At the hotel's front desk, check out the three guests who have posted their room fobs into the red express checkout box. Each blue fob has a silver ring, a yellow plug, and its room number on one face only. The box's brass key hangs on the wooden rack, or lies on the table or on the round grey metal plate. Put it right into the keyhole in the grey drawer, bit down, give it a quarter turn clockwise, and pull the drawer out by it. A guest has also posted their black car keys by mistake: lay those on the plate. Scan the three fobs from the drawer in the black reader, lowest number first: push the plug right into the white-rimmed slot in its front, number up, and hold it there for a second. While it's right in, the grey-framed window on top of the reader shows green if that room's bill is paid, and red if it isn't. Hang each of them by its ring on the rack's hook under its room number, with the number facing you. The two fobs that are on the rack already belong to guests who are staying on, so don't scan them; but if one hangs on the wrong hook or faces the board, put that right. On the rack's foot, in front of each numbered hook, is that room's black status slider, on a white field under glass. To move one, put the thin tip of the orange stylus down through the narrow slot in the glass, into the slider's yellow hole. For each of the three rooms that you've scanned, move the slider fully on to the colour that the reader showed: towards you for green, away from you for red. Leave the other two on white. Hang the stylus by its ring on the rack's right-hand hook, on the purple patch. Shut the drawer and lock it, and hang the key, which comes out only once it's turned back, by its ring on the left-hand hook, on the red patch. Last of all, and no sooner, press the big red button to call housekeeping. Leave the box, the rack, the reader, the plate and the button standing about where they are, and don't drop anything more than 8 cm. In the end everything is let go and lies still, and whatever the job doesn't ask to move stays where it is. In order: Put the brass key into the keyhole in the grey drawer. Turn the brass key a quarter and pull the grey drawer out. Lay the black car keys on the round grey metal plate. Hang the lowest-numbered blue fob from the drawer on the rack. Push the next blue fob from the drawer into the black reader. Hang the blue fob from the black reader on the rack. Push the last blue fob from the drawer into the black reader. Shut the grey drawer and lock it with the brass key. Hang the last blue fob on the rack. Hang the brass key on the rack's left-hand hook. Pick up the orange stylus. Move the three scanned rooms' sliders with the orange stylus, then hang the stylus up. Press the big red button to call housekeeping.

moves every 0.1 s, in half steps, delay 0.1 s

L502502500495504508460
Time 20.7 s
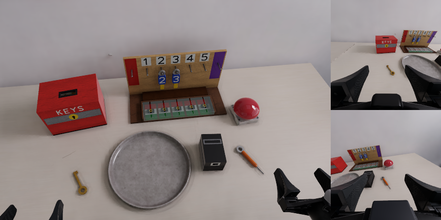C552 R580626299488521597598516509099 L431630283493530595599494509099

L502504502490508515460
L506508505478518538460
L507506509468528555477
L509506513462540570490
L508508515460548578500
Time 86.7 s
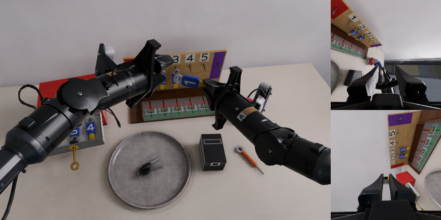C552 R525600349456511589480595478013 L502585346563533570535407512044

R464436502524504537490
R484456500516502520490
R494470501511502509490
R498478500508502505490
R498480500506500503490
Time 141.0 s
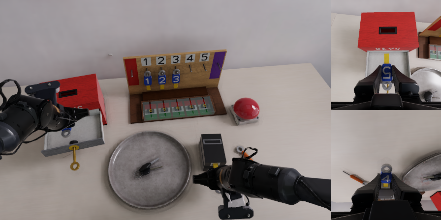C552 R540660305500594535400501498027 L429636344487587548596500527027

R500502446496504502490 L507494493
R480502462493516513490 L505494492
R458502476489528525490 L505494492
R424496496483548545490 L505496494
R394492511480560560490 L502498496
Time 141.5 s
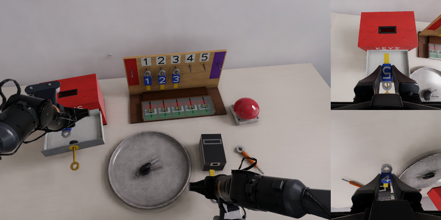C552 R533659301491594533401488509027 L429636343487587547596500527027

R384488530479570568490
R387486542477574570490
R399484558475578570490
R408482569475580570490
R423480582475580570490
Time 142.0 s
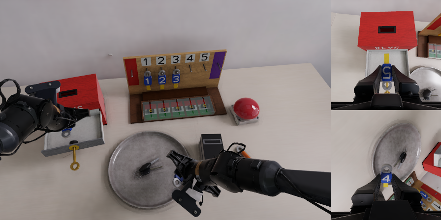C552 R510655313462586533435450557027 L430635343487587547596500526027

R434476592477582570490
R449472603479582570490
R460470610480582572490
R478470616482580573490
R491470622484582573490
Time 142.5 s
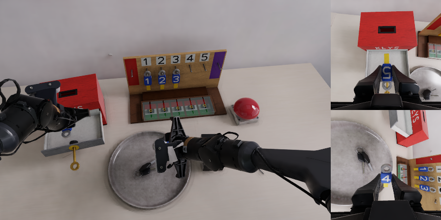C552 R500650336448568551506443582027 L430635343487587547596500526027

R511472624486582573490
R525474625489582571490
R547478626490582573490
R562480623495582572490
R580486615497582570490
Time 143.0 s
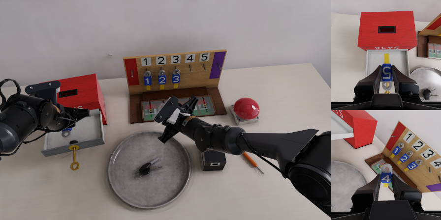C552 R506645364458547578572466560027 L430635343487587547596500526027

R591490606499580566490
R589496588502570557490
R579500571503558547490
R551502552501536530490
R528502539500518518490
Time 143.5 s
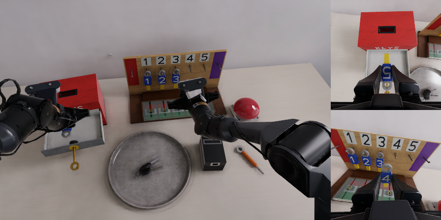C552 R524644385485534593599497517027 L430635343487587547596500526027

R509502525499506510490
R499504514497502506490
R490506501
R485508494
R485510490496496502490
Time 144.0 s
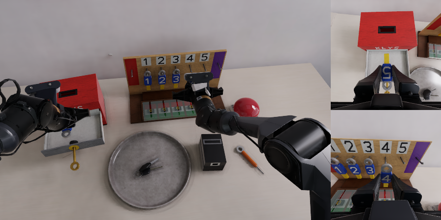C552 R526643390489532594599500512027 L430635343487587547596500526027

R485512490496496502490
R485510490496496502490
R485510490496496502490
R487510491
R491508493
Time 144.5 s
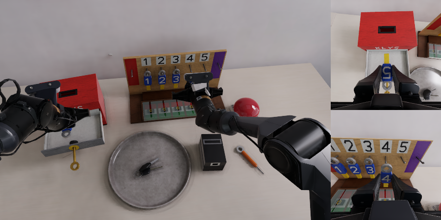C552 R526643389488533594599500512027 L430635343487587547596500526027

R493506493
R494504495
R496504496
hold
hold
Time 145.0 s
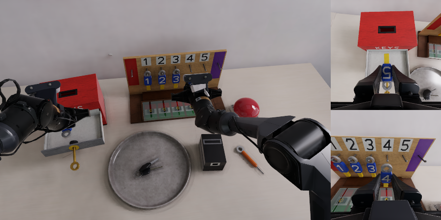C552 R525644389487533593599501513027 L430635343487587547596500526027

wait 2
R501498508
R501496514
R502494522
R501490530500500500490
R503492528
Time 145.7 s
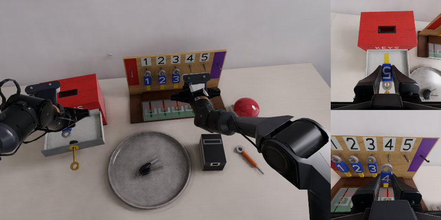C552 R524644390486534593599501515027 L430635343487587547596500526027

R507494525
R508496517
R509496511
R509496509
R507496509
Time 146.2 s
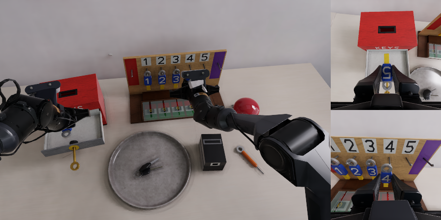C552 R524644393486534593599501515027 L430635343487587547596500526027

R509494509
R507494507
R507496507
R504498504
hold
hold
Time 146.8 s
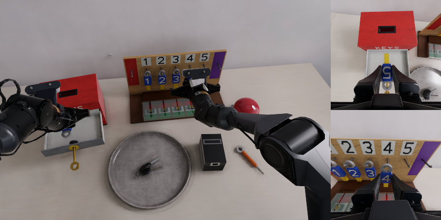C552 R525644394487534593599501514027 L430635343487587547596500526027

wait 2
R502500500
hold
R504500500498502498490
R506500501
R506500501
R504498502
R502498504
